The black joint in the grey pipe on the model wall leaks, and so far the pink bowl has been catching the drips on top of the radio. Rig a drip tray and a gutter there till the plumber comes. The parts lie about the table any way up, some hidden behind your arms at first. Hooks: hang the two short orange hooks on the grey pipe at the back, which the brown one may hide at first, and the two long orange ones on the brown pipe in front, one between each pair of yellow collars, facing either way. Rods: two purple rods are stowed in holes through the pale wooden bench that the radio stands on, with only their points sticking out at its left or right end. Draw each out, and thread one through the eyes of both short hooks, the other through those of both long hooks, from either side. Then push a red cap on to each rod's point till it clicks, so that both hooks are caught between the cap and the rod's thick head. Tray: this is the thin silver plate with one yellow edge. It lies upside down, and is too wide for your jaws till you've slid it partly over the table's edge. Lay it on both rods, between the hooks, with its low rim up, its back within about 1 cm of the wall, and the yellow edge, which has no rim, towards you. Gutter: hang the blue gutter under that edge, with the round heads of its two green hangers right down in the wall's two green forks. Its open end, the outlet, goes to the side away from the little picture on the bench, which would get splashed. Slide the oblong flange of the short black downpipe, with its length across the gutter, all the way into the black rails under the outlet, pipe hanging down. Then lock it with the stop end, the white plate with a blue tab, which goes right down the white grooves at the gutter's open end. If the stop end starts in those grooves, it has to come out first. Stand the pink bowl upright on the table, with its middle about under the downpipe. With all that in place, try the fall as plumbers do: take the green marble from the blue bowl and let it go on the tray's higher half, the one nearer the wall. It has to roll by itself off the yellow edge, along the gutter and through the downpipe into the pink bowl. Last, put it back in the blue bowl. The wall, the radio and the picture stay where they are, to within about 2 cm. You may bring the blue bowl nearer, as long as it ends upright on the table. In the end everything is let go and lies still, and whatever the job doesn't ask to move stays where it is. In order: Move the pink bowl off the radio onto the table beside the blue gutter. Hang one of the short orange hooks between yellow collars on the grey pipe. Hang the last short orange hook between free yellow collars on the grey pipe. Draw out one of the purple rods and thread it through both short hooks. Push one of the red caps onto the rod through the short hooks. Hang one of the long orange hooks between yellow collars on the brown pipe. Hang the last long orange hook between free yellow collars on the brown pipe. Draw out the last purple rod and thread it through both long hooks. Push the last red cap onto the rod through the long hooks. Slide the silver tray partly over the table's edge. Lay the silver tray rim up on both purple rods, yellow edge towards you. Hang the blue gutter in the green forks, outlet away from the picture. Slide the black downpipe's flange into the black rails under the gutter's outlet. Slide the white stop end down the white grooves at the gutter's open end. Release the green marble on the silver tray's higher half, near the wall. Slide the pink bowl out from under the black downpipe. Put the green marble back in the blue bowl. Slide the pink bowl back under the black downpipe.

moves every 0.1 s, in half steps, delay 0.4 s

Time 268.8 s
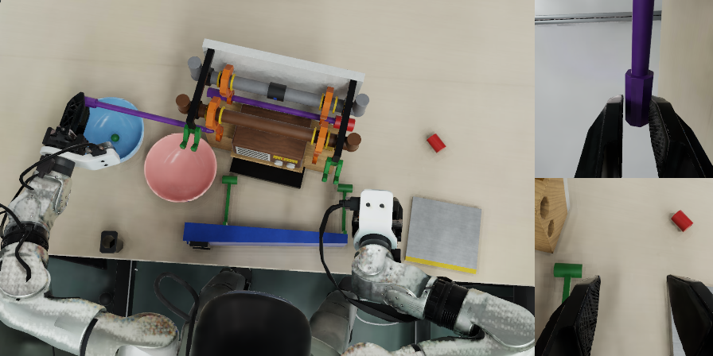C575 R552715299527558577596478483046e577667244 L426697339524502597497600499016e423672256

R557526548509546509500
R560528550509546509500
R562528552509546509500
R557526548509542509500e469548523
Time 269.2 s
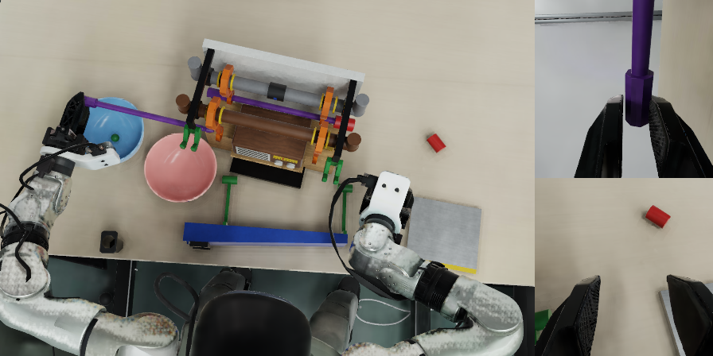C575 R560718307543555572590485458046e575674248 L426697339524501597498600499016e423672256

R545514534509530505500e477540511
R539508531508524501500
R535500531508520499500
R529506530506520501500
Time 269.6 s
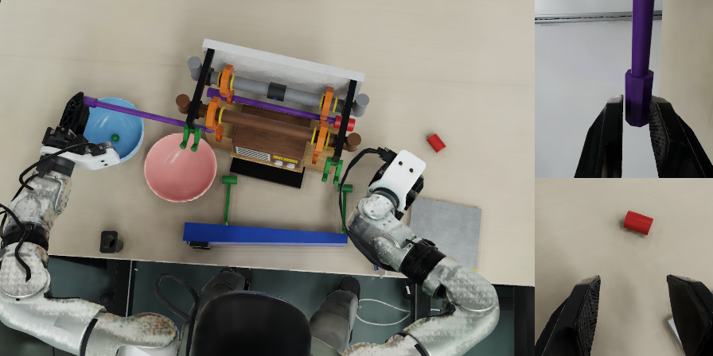C575 R569724316557555561576493435046e571680254 L426697339524501597498600499016e423672256

R526504525504518501500e475522512
R521504519504514501500e477524509
R518498512504508497500
R516494512504506497500
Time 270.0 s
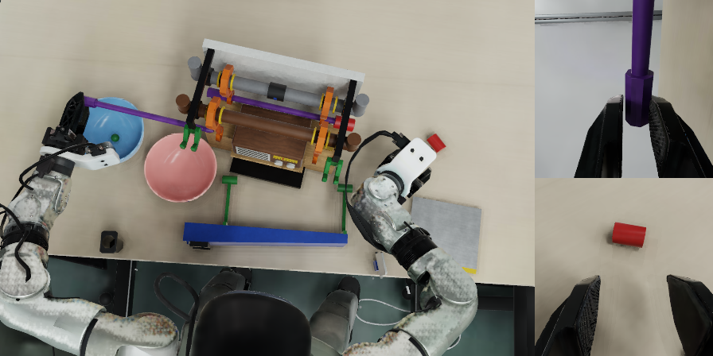C575 R574726321564554554566496425046e566685256 L426697339524502597497600499016e423672256

R510500513502504498500
R510502515504506499500
R510500515504506499500
R510498513504506499500e481512507
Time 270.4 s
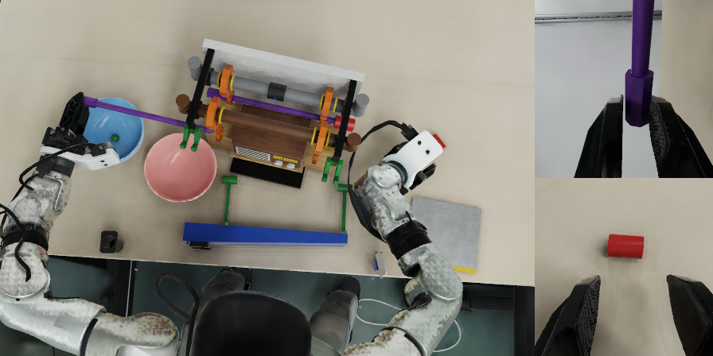C575 R577728323567555550560499420046e563688258 L426697339524502597497600499016e423672256

R505496509e486512504
R505494507
R503492506
R499494504
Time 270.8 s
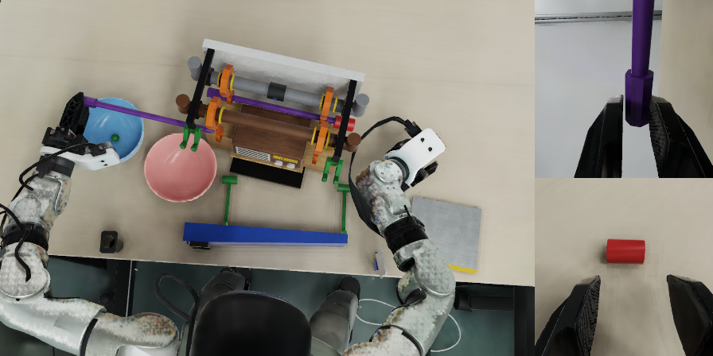C575 R578729325568556547557500418046e561689260 L426697339524502597497600499016e423672256

R497494505
R497494505
R497496505
R496496503
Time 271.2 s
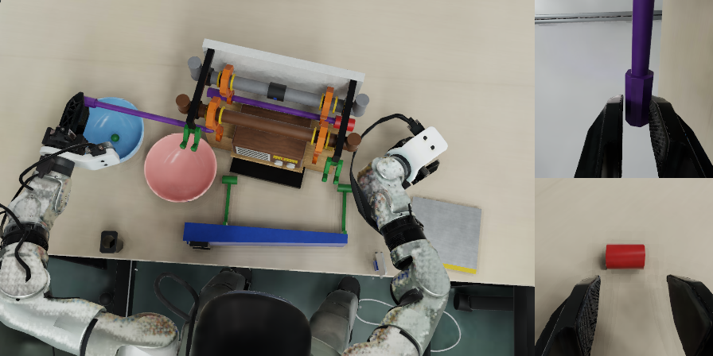C575 R579729325569555547556501417046e560690260 L426697339524502597497600499016e423672256

hold
hold
hold
hold
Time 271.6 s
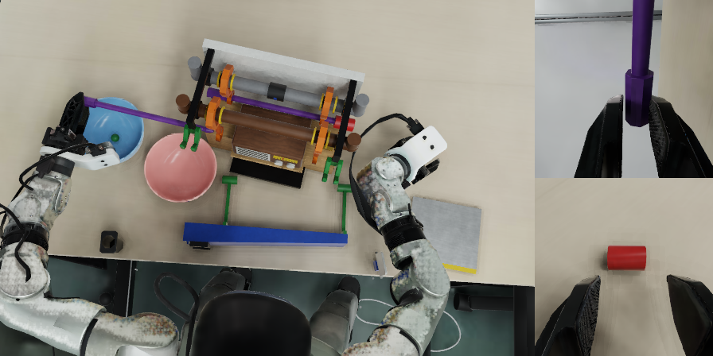C575 R579729326569555548557500418046e559690260 L426697339524502597497600499016e423672256

R507502503 L500500502
R511506505500502500500
R513510506 L498500502500502498490
R511512507498504500500
R513512506
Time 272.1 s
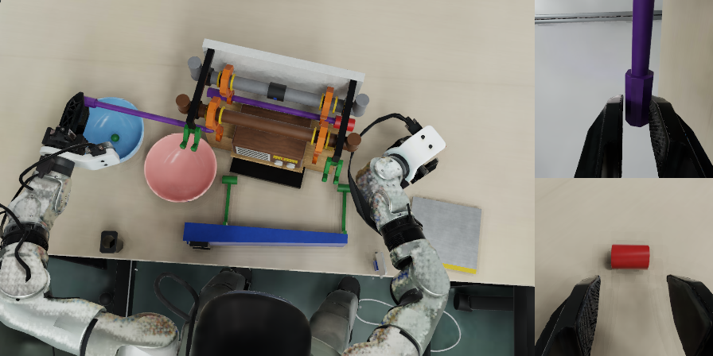C575 R579728326569554548557500418046e559690260 L426697339524502597497600499016e423672256

R515514504 L504502501
R510512503 L504502501
R508510503500502500500
R509510505 L500500502498502498490
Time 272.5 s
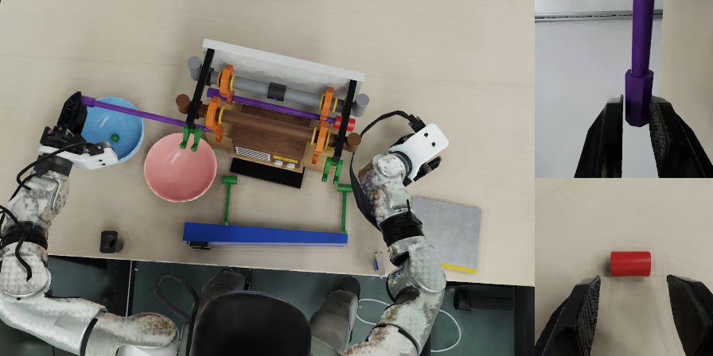C575 R581730328570554547556500417046e558690261 L425697339524501597498600499016e423672257

R511512507
R513512506500502498500 L498500500
R513510506 L498502500
R515510506
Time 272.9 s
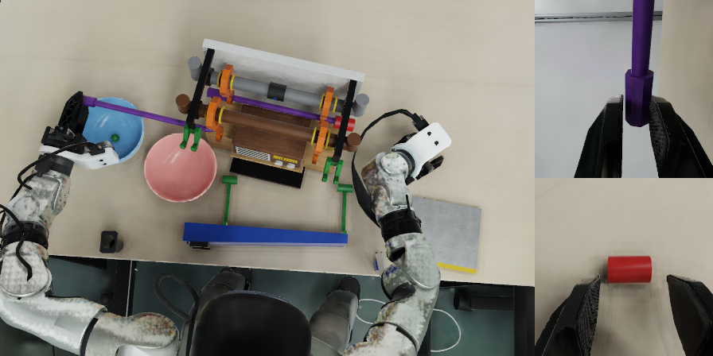C575 R582731328570554546555501416046e555690263 L425697339525502597499600499017e423672257

R515510504
R516514502
R512512500
R512506498e468490517
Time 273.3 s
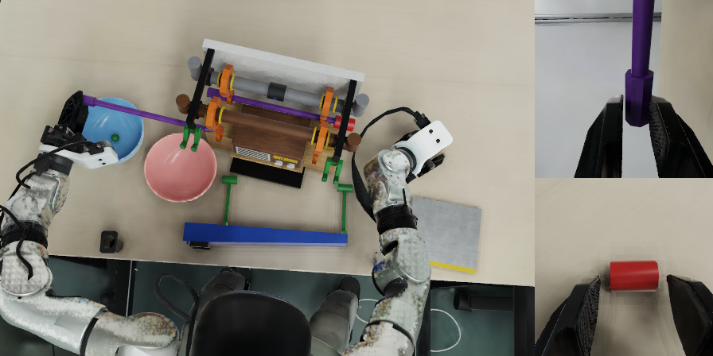C575 R584733330570554546554501416046e552689265 L425697339525502597499600498017e423673257

R509502495e481494509
R503504495498502500473 L506500499
R496504501498500500473e485496506 L512500498
R501504496498502500485 L514500496
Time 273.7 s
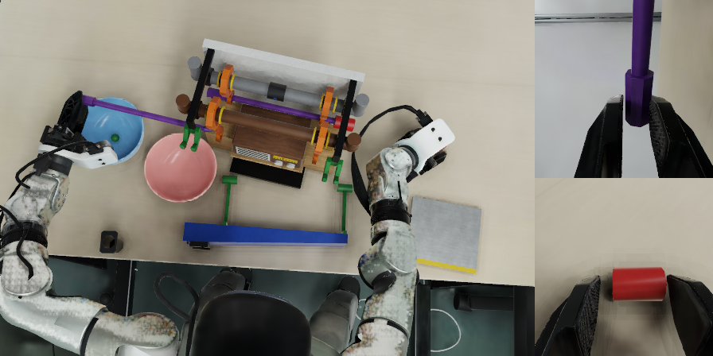C575 R586734331571553546554501416046e547688268 L425697339525502597499600498017e423673257

R503504495498502500489 L509498495
R500504498498500500489 L511498494
R500502498498500500489 L510498497
L510498497
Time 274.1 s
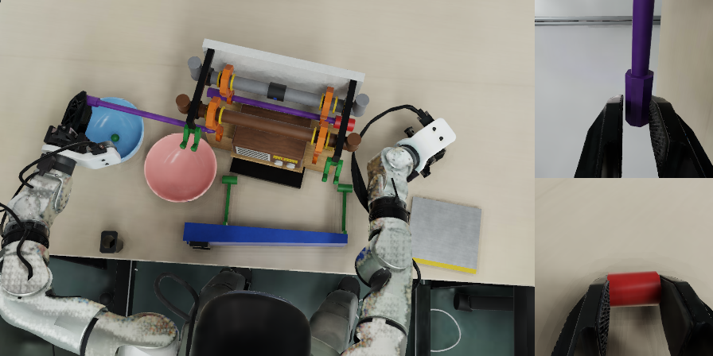C575 R586734331571553546554501416032e546688269 L427697339526502596499600498017e423672257

L509496495
L509496495
L509498495
L510498497
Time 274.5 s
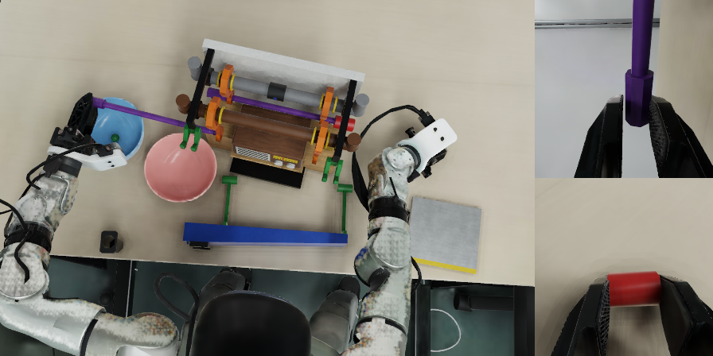C575 R586734331571554546554500416032e545687269 L430697339526502596499600498017e422671256

L510498497
L509498495
L511498494
L509498495
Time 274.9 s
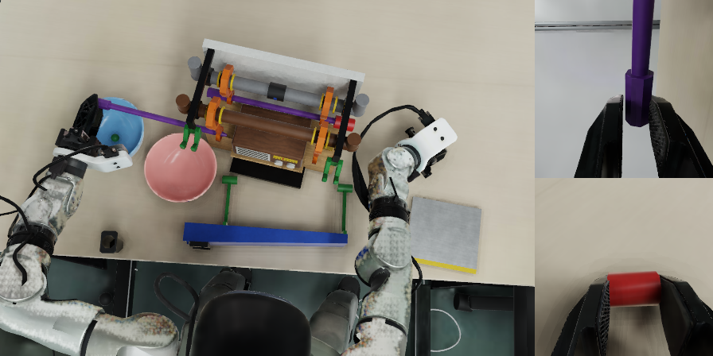C575 R586734331571554546554500416032e546687269 L432697338526502596499600498017e422670255

L510498497500500500490
L509498495
L509498495
L511498494
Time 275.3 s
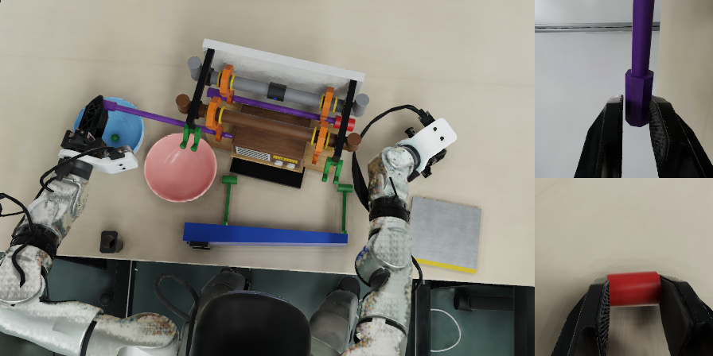C575 R586734331571554545554500416032e546687269 L435697337526502596499600498017e422669255

L512500496
L512500496
L511498494
L511498494
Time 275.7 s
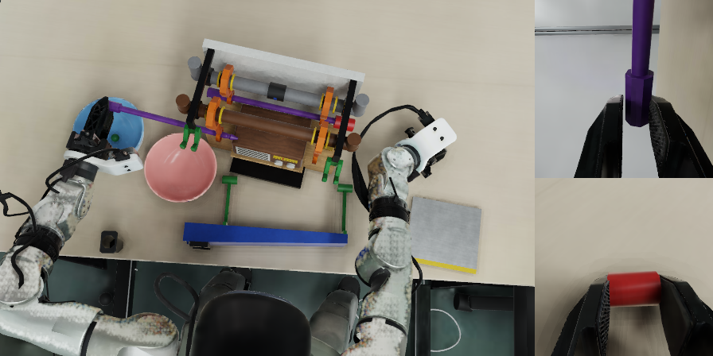C575 R586734331571554546554500416032e546687269 L437697336527502596499600498017e422669254

L509498495
L512498496
L514498496
L511498494
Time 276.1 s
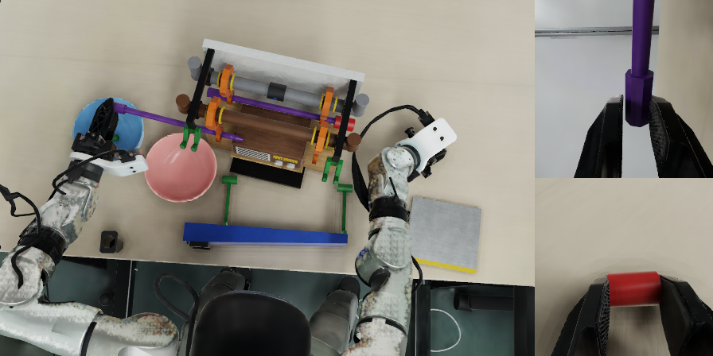C575 R586734331571554546554500416032e546687269 L439697336526502597498600498017e422668254

L511498494
L514496496
L512496496
L514496496
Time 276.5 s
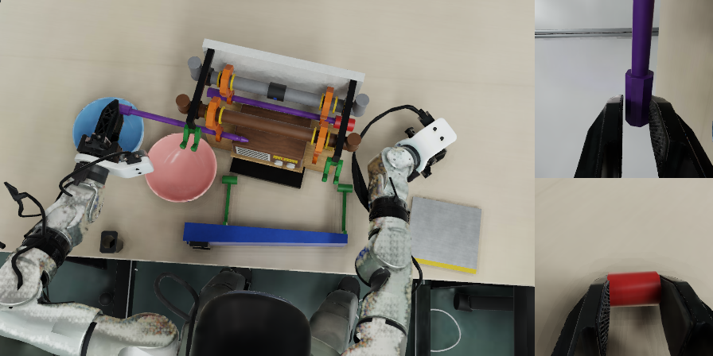C575 R586734331571554546554500416032e546687269 L441697335526503597499600498017e422668254

L516496496
L514494496
L514494496
L516494496
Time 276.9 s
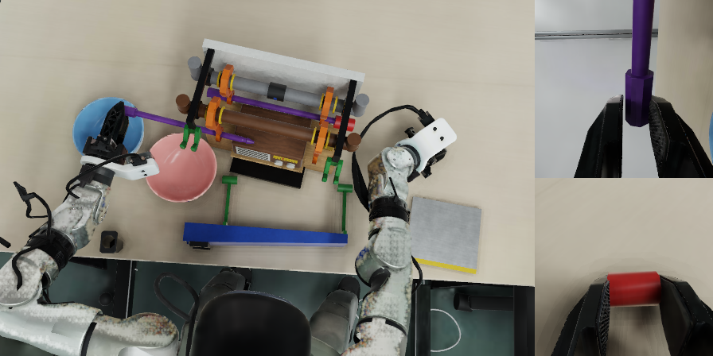C575 R586734331571554546554500416032e546687269 L443697335526503597499600497017e422668254

L514494496
L516496496
L516496496
L516496498
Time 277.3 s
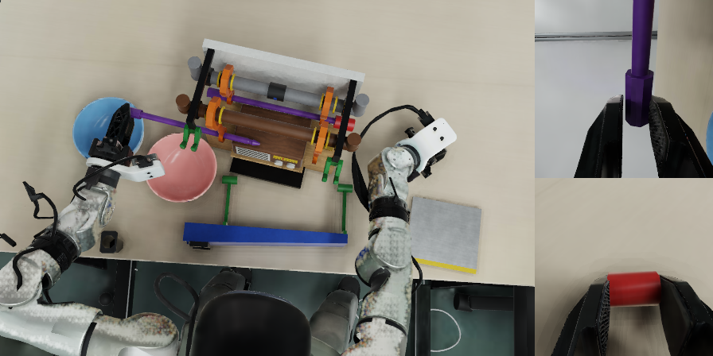C575 R586734331571554546554500416032e546687269 L446697334526503597498600497017e422668254

L518498497
L520498495
L518500495
L518500495
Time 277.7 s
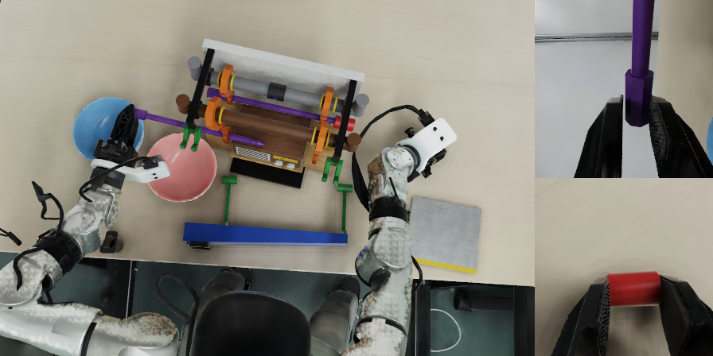C575 R586734331571554546554500416032e546687269 L448697333525502597498600498017e422668254

L520502495
L519502493
L519504493
L519506493
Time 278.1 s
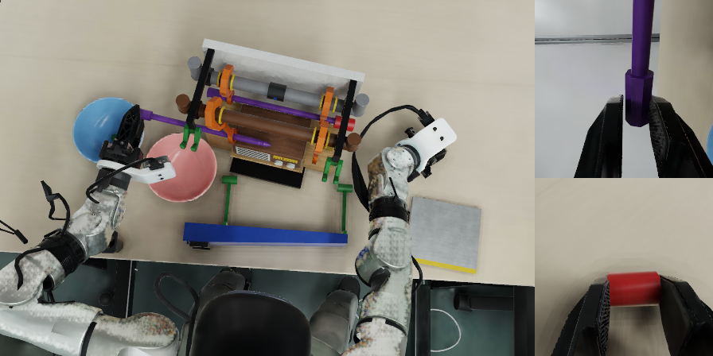C575 R586734331571554546554500416032e546687269 L450696333525502597499600499017e422668255

L517502493
L518500495
L520500495
L520500495
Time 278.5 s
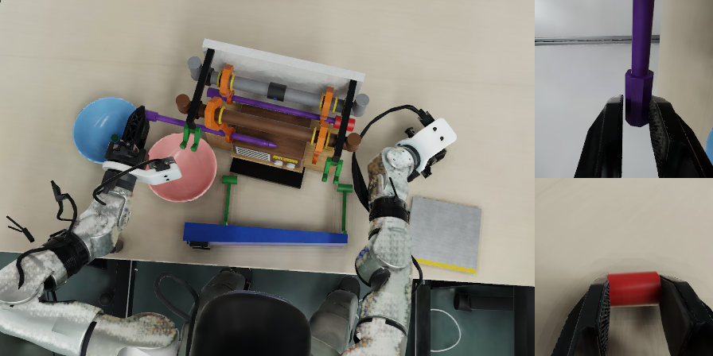C575 R586734331571554546554500416032e546687269 L453696332525502597499600498017e422669255

L519500493
L521498493
L521498495
L521498495
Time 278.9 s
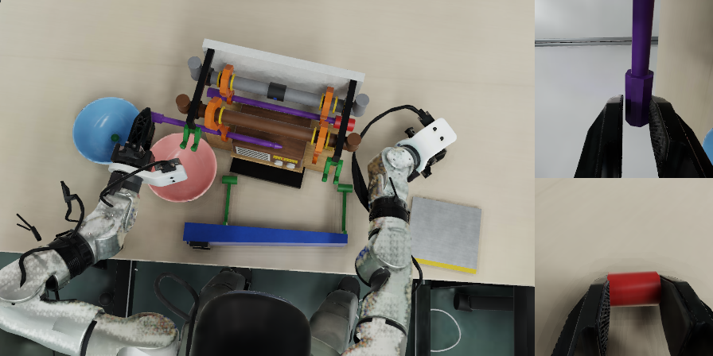C575 R586734331571554546554500416032e546687269 L455697332524503597499600498017e422670256

L521498493
L521496493
L523496493
L523496495502504502490
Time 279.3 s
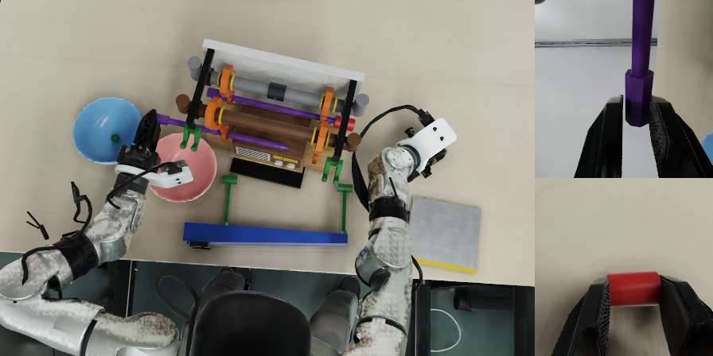C575 R586734331571554546554500416032e546687269 L457697331524503597499600497017e423670256

L521498493
L521498493
L523498493
L521496493
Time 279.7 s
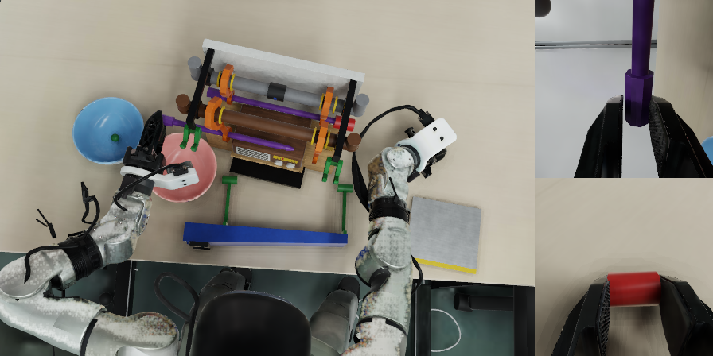C575 R586734331571554546554500416032e546687269 L460697330524503597499600497017e423671257

L516496496
L510496497e500510498
L510498497e499510496
L508492499
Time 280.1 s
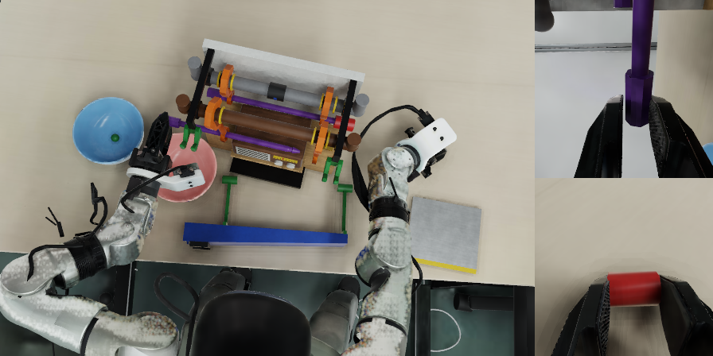C575 R586734331571554546554500416032e546687269 L462697330525503597499600497017e423672258

L510490499
L506496497
L504498497
hold
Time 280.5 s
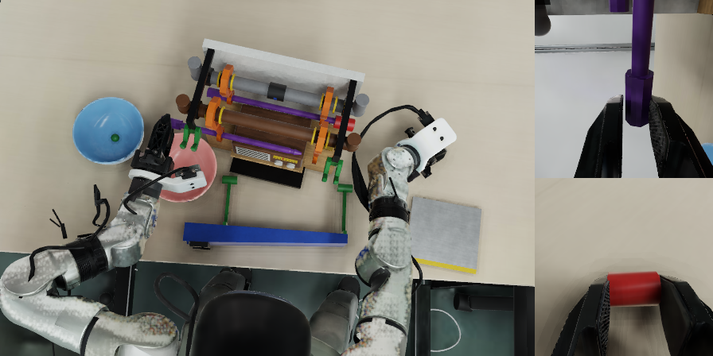C575 R586734331571554546554500416032e546687269 L463697330525503597498600497017e423673258

hold
hold
hold
R496486499
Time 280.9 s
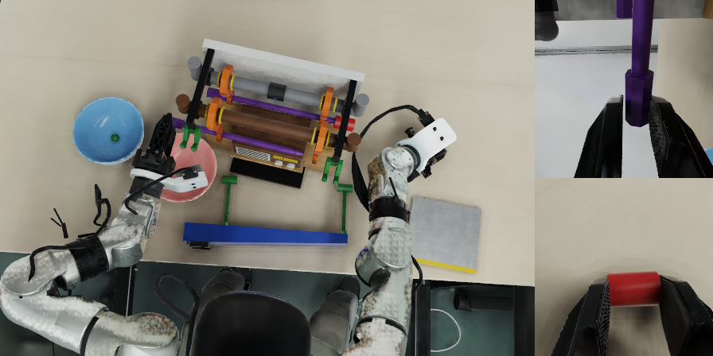C575 R586734331571554546554500416032e546687269 L463696329526502597498600498017e423674258

R492470497498498500490
R451466497496486503490
R415462502497476507490
R413468498497474507490
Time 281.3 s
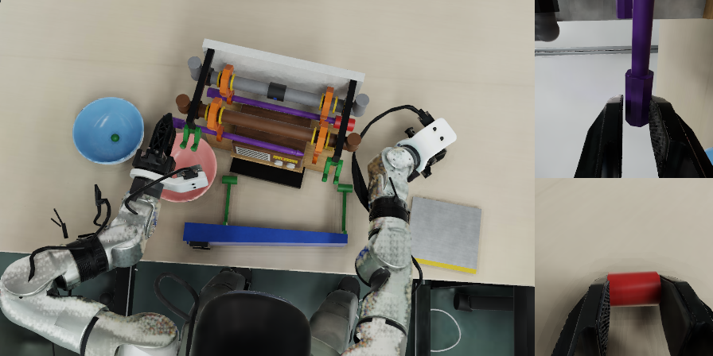C575 R587734330571554545554499416032e549687267 L463696329526502597498600498017e423674258

R414474492501476506490e524520468
R423480485507478503490e516530467
R438472491514482500490
R452462503516486502490
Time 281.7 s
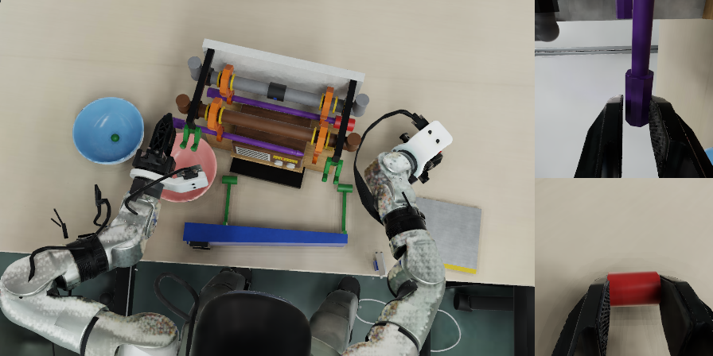C575 R579731327567558547561494421031e558688262 L463696329526502597498600498017e423674258

R465476499516492502490
R477484497518496499490
R481488497518498499490
R484488500518498499490
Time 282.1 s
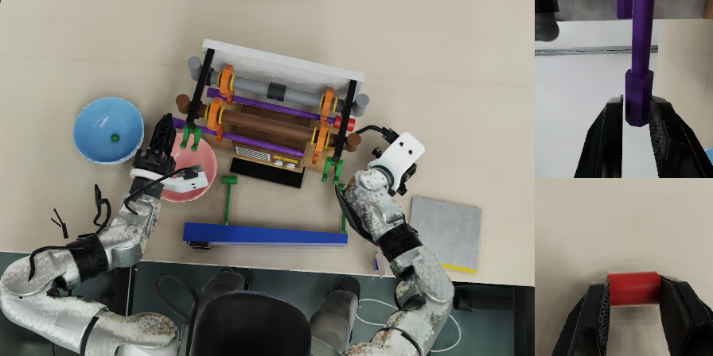C575 R567732322560559554571493430031e561692257 L463696329526502597498600498017e423674258

R484488502516498502490
R489486506514498502490
R491488509510500503490
R495494511508500503490
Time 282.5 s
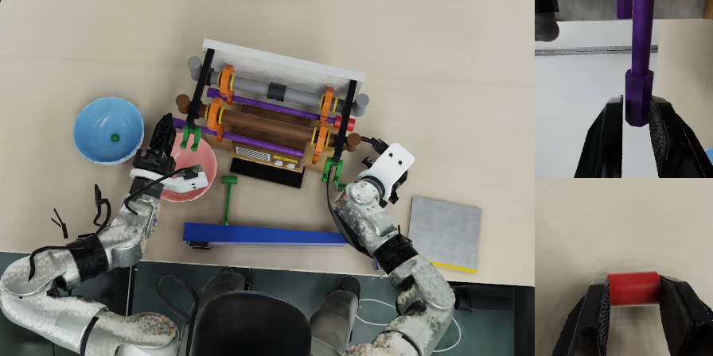C575 R564733319559556558572496431031e562694254 L463696329526502597498600498017e423674258

R497500510508502501490
R499498508506502501490
R499498506
R496498503502500502514
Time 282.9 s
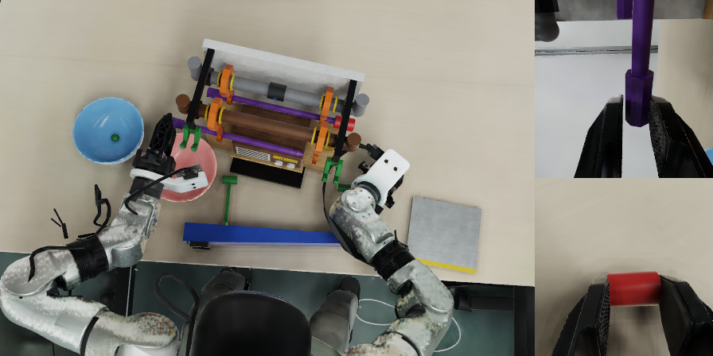C575 R563734319559554560573498432031e562695253 L463696329526502597498600498017e423674258

R496498503503500504512
R497494505505500503508
R497492507
R497492505
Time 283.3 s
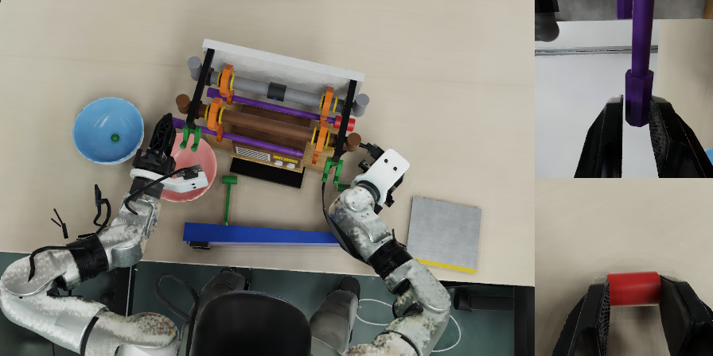C575 R563734319559553561573498431035e561696253 L463696329526502597498600498017e423674258

R499492504
R501494504
R501494504
R501496504
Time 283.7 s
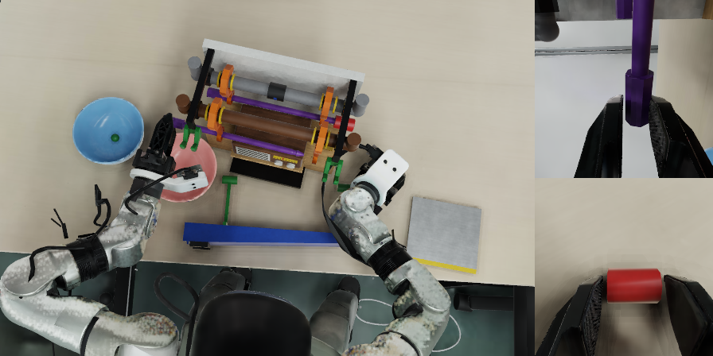C575 R563734319558553561573498432043e561696253 L463696329526502597498600498017e423674258

hold
R500496502
R500496502
hold
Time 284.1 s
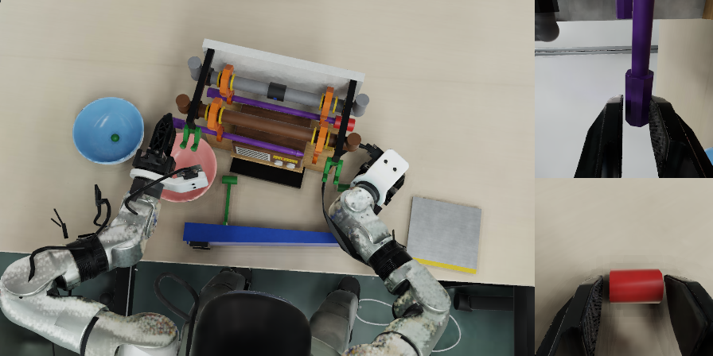C575 R563734319558553561573500431043e561696253 L463696329526502597498600498017e423674258

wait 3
R490492489
R483484478
R473474469498496500500
R471472464496492501500
R480474475494480501500
R492480485492470501500
R499482492490462501500
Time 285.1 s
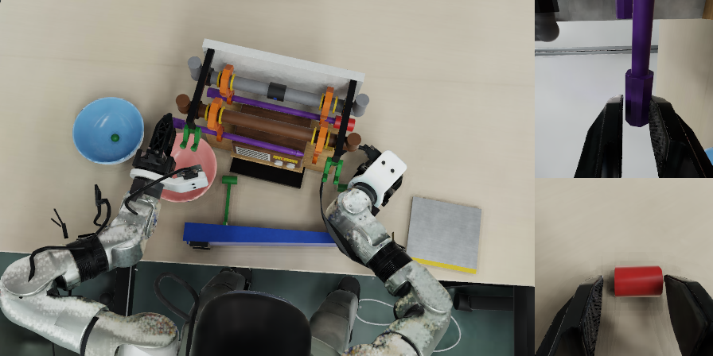C575 R560730317558552562573501432043e563695252 L463696329526502597498600498017e423674258

R497484494490458501500
R499486494490456503493
R499486494488454504493
R499488494488454504500
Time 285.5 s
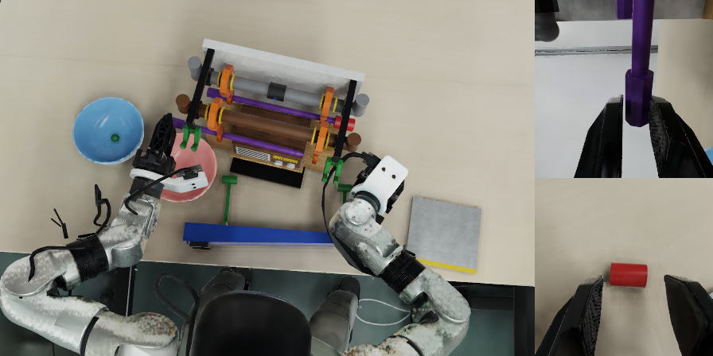C575 R560725315549553569582498443043e569690248 L463696329526502597498600498017e423674258

R499490494488456504500e522464469
R501492496490456503500e516468471
R505492495490456501500
R512492496492458499500
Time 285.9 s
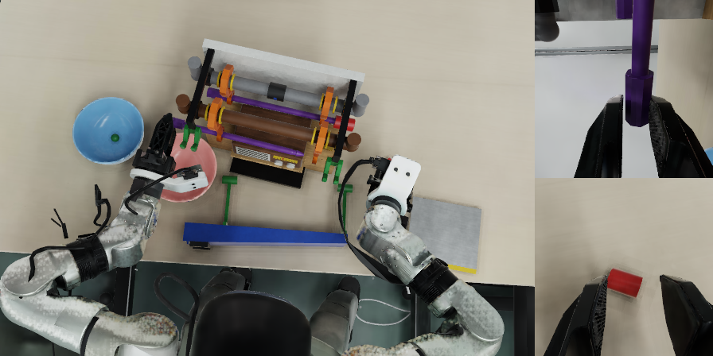C575 R561721314530556577594495468036e575682243 L463696329526502597498600498017e423674258

R512498496492458499500
R512502496492458501500
R516504496492458499500
R519512493490458499500
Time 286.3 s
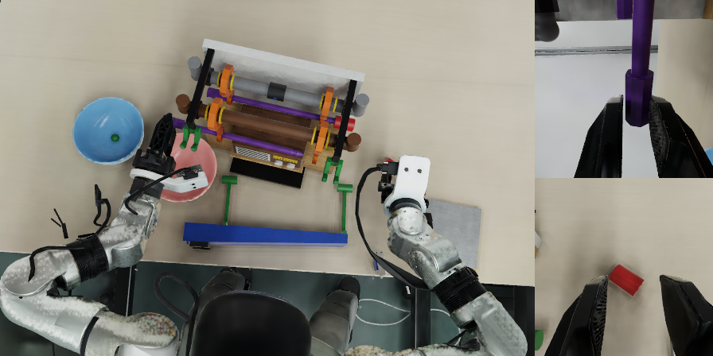C575 R561719313507561579600495495036e578675239 L463696329526502597498600498017e423674258

R521514493490458497500
R523518493490460497500
R523520493492460497500
R521524493492460499500
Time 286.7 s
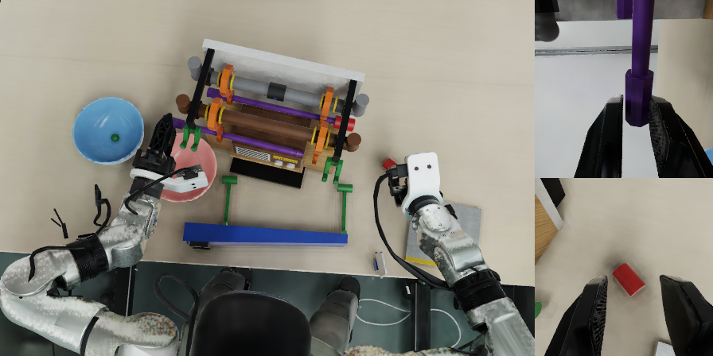C575 R562719313484563576597497523036e579672238 L463696329526502597498600498017e423674258

R523522493492462497500
R521518495493476497500
R521516493496482499500
R517516493496480501500
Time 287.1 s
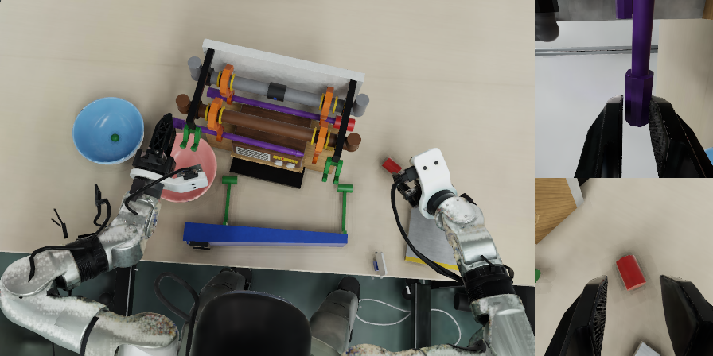C575 R563721312465566566587498549036e578672240 L463696329526502597498600498017e423674258

R518516495496476499500
R518512497496484499500
R518512495496488499500
R515512494496488499500
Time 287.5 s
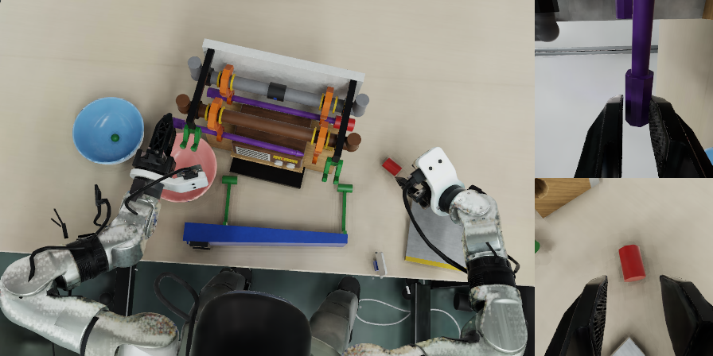C575 R565724312454568557578499563036e577675244 L463696329526502597498600498017e423674258

R514508496498492498500
R514504496
R510502497
R506502499
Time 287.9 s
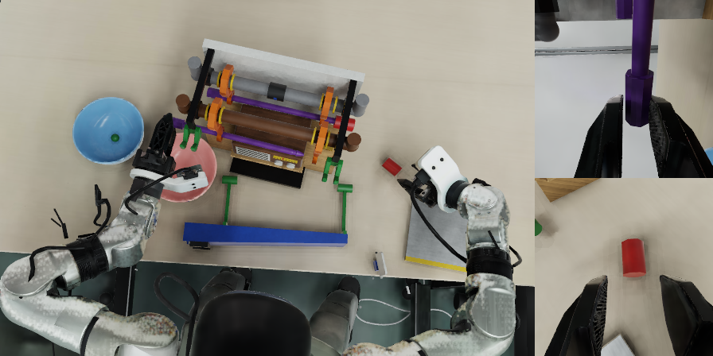C575 R565726312448569550569500572036e575677247 L463696329526502597498600498017e423674258

R508502499
R506502499
hold
hold
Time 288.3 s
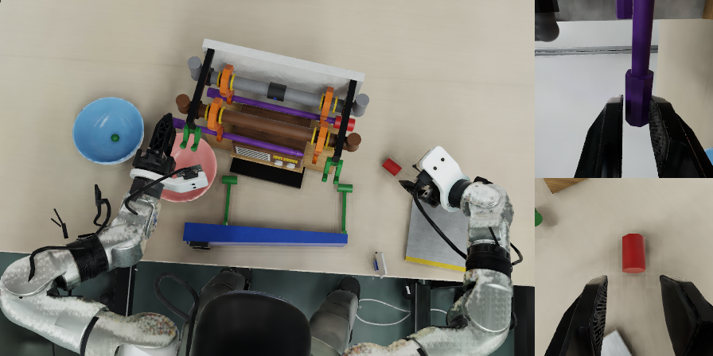C575 R566726312448570549568500573036e574677249 L463696329526502597498600498017e423674258

hold
hold
R495512507
R488522514
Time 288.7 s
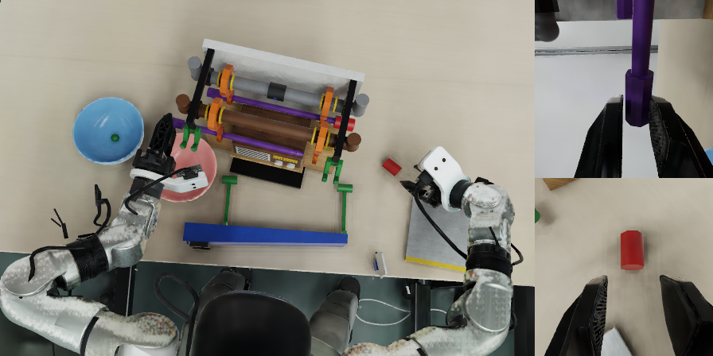C575 R567726311448570549568500573036e574678249 L463696329526502597498600498017e423674258

R488522514
R492520513500502500500
R493518511
R493516511
R495512509
R493512509
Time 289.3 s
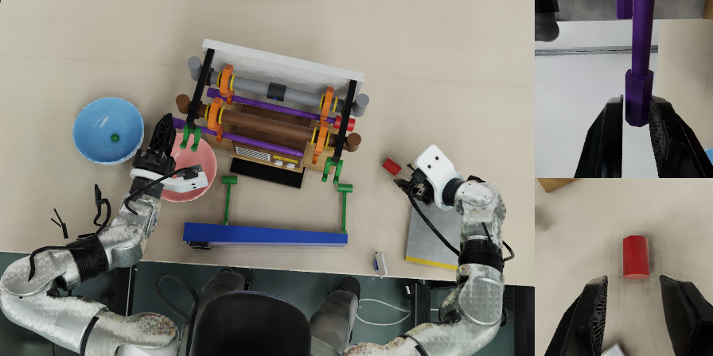C575 R565730313447569549569501572036e572680251 L463696329526502597498600498017e423674258

R493512509
R493512509
R495508507
R498504502
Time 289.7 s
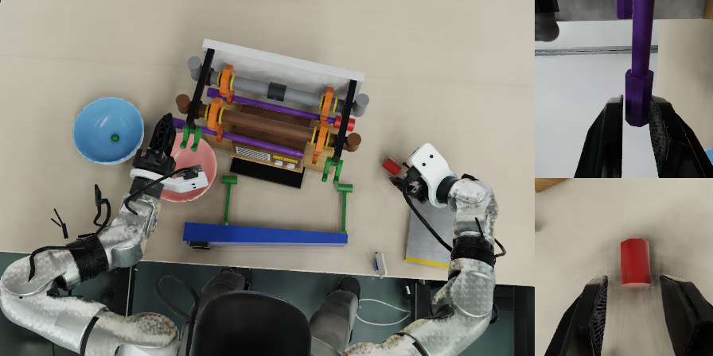C575 R563733315447569549569502572036e570682253 L463696329526502597498600498017e423674258

hold
R498500500500498500473
R498500500500498500473
R498500500500498500486
